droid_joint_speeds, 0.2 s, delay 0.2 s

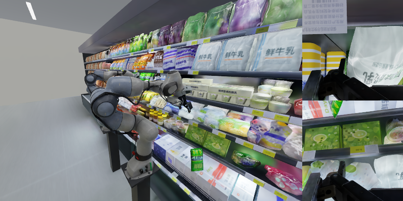R joints -3 -62 -7 -159 -5 126 -5, 351 -428 671, 47 -2 -88, 3 100 -1, 88. L joints -25 -53 26 -152 60 158 -45, 481 376 792, 88 4 -47, -5 100 -1, 88. Camera -353 -946 993, 56 78 -27, 81 -58 0

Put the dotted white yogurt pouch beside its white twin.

[0.00, 0.00, 0.00, 0.00, 0.00, 0.00, 0.00, 0.00, 0.00, -0.01, 0.02, -0.01, 0.00, 0.03, 0.01, 0.61]
